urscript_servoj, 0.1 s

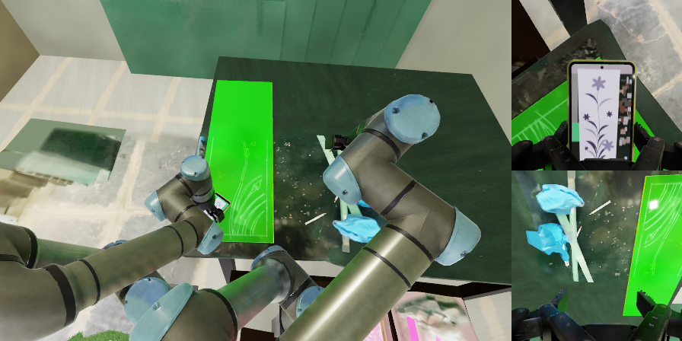R joints 44 -127 110 -96 -71 -40, 373 -285 420, 49 -2 -87, 2 100 -2, 88. L joints 50 -104 143 -129 -90 -4, 317 127 64, 0 0 -100, 57 82 0, 81. Camera -81 -40 989, 54 0 -84, 5 -100 3
servoj([0.7755, -2.2178, 1.9268, -1.6790, -1.2433, -0.6946]) # right
rq_move(0) # right
servoj([0.8740, -1.8169, 2.4899, -2.2541, -1.5772, -0.0749]) # left
rq_move(20) # left

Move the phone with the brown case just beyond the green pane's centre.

servoj([0.9125, -1.7588, 2.4082, -2.2308, -1.5775, -0.0363]) # left
rq_move(55) # left
